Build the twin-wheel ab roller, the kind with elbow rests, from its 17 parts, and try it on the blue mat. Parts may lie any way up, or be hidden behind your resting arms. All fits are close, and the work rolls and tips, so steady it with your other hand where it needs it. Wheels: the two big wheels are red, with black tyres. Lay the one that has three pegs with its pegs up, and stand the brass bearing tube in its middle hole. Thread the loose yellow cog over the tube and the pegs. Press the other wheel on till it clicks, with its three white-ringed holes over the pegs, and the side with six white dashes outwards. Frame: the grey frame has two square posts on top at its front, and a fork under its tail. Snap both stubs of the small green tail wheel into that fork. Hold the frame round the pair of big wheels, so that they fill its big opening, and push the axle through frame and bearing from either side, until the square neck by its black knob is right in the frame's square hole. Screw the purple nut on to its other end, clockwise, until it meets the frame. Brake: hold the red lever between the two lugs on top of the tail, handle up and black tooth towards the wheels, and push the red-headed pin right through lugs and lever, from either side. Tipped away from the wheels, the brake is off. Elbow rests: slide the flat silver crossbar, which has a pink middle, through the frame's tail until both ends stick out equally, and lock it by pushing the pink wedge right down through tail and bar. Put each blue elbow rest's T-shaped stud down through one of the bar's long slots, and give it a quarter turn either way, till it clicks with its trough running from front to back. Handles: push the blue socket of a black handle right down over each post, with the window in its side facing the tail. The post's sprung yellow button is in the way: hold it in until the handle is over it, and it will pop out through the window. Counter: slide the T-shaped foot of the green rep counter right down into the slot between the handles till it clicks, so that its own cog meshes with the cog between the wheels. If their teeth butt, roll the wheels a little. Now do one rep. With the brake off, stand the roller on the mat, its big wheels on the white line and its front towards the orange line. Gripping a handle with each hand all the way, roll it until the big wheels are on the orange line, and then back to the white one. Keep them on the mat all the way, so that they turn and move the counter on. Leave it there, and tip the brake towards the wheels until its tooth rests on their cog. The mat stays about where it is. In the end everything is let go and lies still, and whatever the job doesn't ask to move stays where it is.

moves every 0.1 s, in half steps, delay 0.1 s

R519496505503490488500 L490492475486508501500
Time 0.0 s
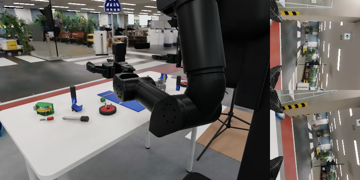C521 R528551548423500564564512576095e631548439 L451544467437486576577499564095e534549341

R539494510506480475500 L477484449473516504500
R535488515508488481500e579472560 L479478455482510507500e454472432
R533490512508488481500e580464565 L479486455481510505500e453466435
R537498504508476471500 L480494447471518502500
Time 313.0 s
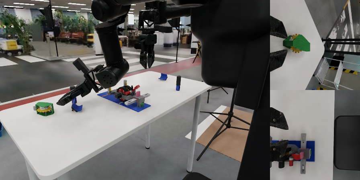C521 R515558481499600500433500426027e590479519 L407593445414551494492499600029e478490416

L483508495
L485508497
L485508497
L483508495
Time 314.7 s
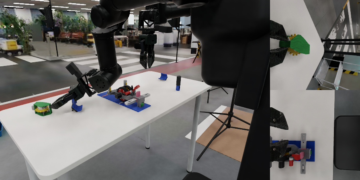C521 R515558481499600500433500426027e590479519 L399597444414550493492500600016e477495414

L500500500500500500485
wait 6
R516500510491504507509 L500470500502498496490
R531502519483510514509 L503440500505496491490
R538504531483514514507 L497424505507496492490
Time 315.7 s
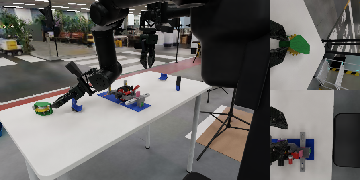C521 R517557481496600495432494427031e594479520 L400594444415552492491500600016e476491413

R529520523481512515500 L500422510510494484490
R521536517480512516500 L510426510513490477490
R521540514482512512500 L504426512513490482490
R516542510480512511500 L511430517514492479490
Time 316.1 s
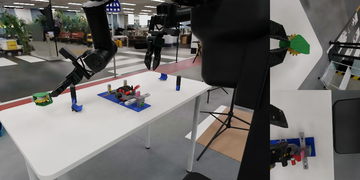C521 R521562485483597483429476434035e610482521 L402581445423563492486495599016e471472408

R511548507477512513500 L518430513513490474490
R510546510480512511500 L512430518513490482490
R512528508481542492500 L519434523513490482490
R507510505480572478500 L533440522514490476490
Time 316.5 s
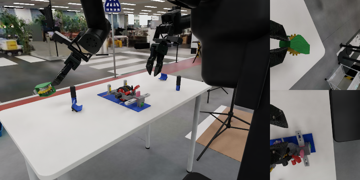C521 R522569486473592471424462448035e618487520 L406569447435575492478491597016e468458400

R509504498481564479500e528518493 L526440526515492480490
R508500497481562479500e521520494 L534450529512492480490
R504500499478574476500 L549460533513490474490
R503500495482562481500 L541462536514492479490
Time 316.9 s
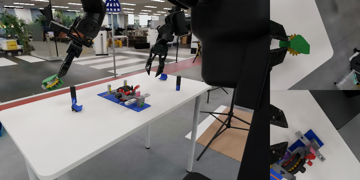C521 R522570486474592471404472499035e622489519 L414560451449586494469488594016e468450394

R502500496482562481500 L541468536513490482490
R500498497480572478500 L553478537513490477490
R498496497482562481500 L550480537512492480490
R494516492480532498500 L547484537514490479490
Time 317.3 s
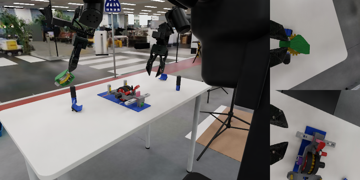C521 R523570486474592472413490548035e621491519 L424555458463593499461486591016e467447391

R492536493477514513500 L557488539514490476490
R505546503479512509500 L550492534512492480490
R504546502478512507500 L553496534511492478490
R494544492476512512500e525536483 L558498538513490474490
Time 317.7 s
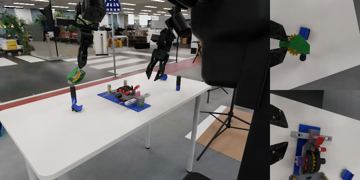C521 R521576484465585461420494559035e625496517 L435553464478597505453485587016e466448389

R498544497481512508500e520534484 L551498536513490477490
R493542488481510508500 L552498533511490478490
R483540482477510510500 L557498536513490477490
R486538483479508506500 L551498536512492480490
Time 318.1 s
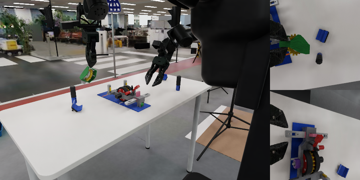C521 R519583482455575452424497565035e628502515 L447553471494599512445487582016e465451389

R495524494491504502500 L550500534511490478490
R497508500 L557500536513488474490
L550500534513492477490
L550498534511492478490
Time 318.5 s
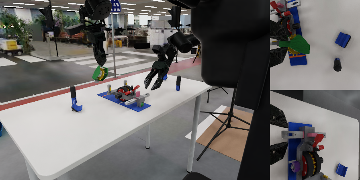C521 R517587480453571448426500567035e627505514 L458553478509598520438490578016e464455389

L558498538511490476490
L552500533511490478490
L546514529513490477490
L542524528513490477490
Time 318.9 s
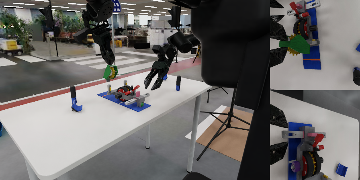C521 R517587480453571448426499567035e627505513 L469553485523593529432495573016e463459389

L539528523509490480490
L523516513506494488490
L509518505504498492490
L501524504504496492490
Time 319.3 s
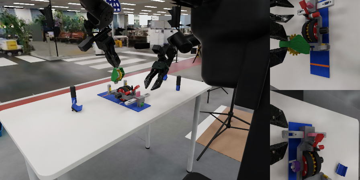C521 R517587480453571448426499567035e627505513 L475558489532588535428499569016e461465389

L498528501502496493490
L500522500503496495490
L501516502
L501516502502498496490
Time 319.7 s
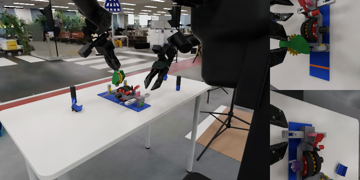C521 R517587480453571448426499567035e627505513 L475562489535586537427500568016e460469388

L502514503
L500516500502498496490
L501514502
L497508500
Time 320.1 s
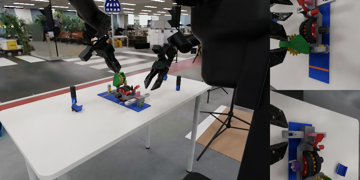C521 R517587480453571448426499567035e627505513 L476565489537585539426501568016e460471388

hold
hold
hold
R493512491
R487520480498502501500
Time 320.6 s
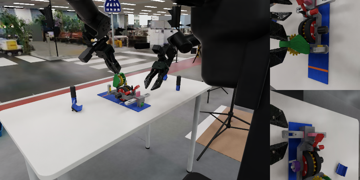C521 R517587480452571449426499567035e627505513 L476566489537585539426501567016e460472388

R487522474
R492520481
R493516488
R494516489
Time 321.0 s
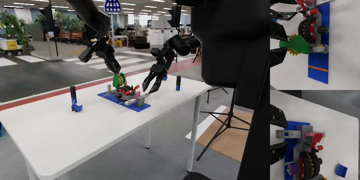C521 R514591477451571449427499568035e624508513 L476566489537584539426501567016e460472388

R499510493
R499510493
R497512492
R494514489
